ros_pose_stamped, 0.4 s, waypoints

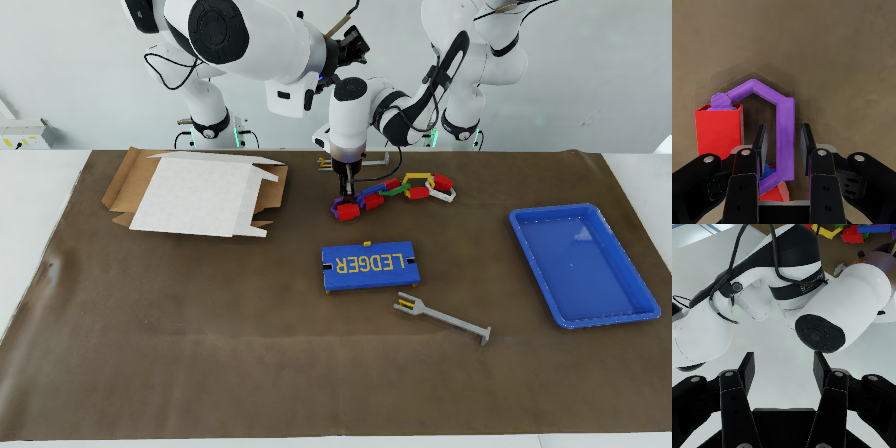R 398 1 454, -67 48 -57, 7 -72 -69, 56. L 347 13 32, 1 1 -100, -100 -9 -1, 30. Camera 1041 -46 876, -58 3 -82, 2 100 2
right_pose: {position: {x: 0.3981, y: 0.0010, z: 0.4535}, orientation: {x: -0.871, y: -0.162, z: 0.321, w: 0.334}}
right_gripper: {position: 0.0563}
left_pose: {position: {x: 0.3475, y: 0.0131, z: 0.0318}, orientation: {x: -0.738, y: 0.675, z: 0.001, w: 0.005}}
left_gripper: {position: 0.0298}

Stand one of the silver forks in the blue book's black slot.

right_pose: {position: {x: 0.3982, y: 0.0011, z: 0.4534}, orientation: {x: -0.872, y: -0.163, z: 0.320, w: 0.333}}
right_gripper: {position: 0.0559}
left_pose: {position: {x: 0.3651, y: 0.0403, z: 0.0961}, orientation: {x: -0.727, y: 0.686, z: 0.011, w: 0.026}}
left_gripper: {position: 0.0303}
